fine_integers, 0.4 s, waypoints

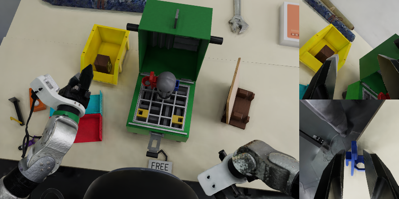R 147 -169 44, -22 22 -95, 85 53 -7, 19. L 348 187 194, 99 -2 -16, 10 -70 70, 47. Camera 81 -3 683, 40 4 -92, 11 -99 0
14725,-16933,4390,-13883,-24702,-1235,1924,34802,18723,19412,19162,7813,16175,4750

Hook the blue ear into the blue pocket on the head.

14592,-16792,3224,-13896,-24800,-1263,1968,34813,18743,19409,19151,7816,16164,4724
